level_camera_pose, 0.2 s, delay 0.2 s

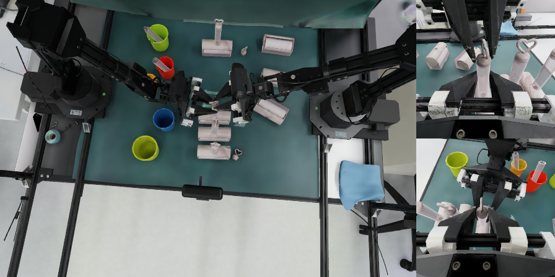R 35 727 256, -80 60 -4, -6 -2 100, 20. L 29 773 257, 96 19 -19, -19 0 -98, 18. Camera 901, 1 98 20, 100 -1 0
R509682314420560496494498600020 L507693314596519481481500402018

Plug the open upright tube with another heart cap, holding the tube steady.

R510683314409541495494498600000 L507693314596519481481500402000
